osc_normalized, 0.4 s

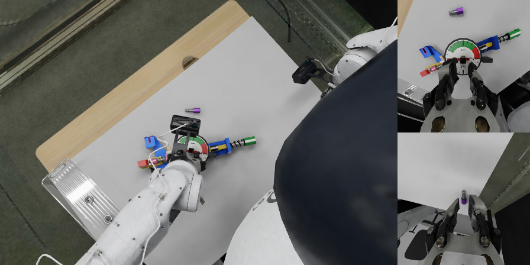R 167 -380 39, -12 15 -98, 18 -97 -17, 21. L 296 28 113, 25 -33 -91, -75 -66 3, 23. Camera 189 84 1082, 14 -12 -98, -63 -78 0

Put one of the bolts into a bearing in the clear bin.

[-0.015, 0.014, -0.071, 0.000, 0.000, 0.000, 0.65, -0.011, 0.016, 0.039, -0.003, -0.002, -0.001, 0.62]
